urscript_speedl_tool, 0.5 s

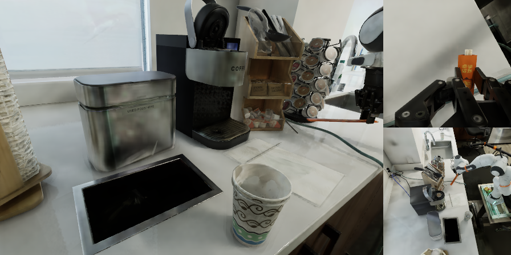R 595 217 608, 11 99 -2, -2 -2 -100, 25. Camera 319, 2 41 91, 100 -5 0

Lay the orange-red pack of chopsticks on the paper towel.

speedl(in_tool([-0.094, 0.079, -0.002, -0.01, -0.02, -0.01]), a=5)
rq_move(255)
